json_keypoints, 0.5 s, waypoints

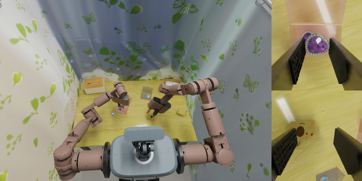R 393 -114 98, -2 37 -93, 29 89 35, 52. L 482 132 74, 0 0 -100, -37 -93 0, 33. Camera -145 39 1278, 55 -3 -84, -5 -100 0
{"right": {"points": [396.3, -158.3, 209.7, 383.0, -145.8, 85.7, 404.0, -81.6, 111.0]}, "left": {"points": [482.5, 131.8, 194.3, 472.3, 107.2, 74.3, 492.1, 156.3, 74.2]}}

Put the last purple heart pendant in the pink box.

{"left": {"points": [480.8, 130.9, 186.2, 471.1, 109.6, 66.2, 489.5, 152.9, 66.2]}}
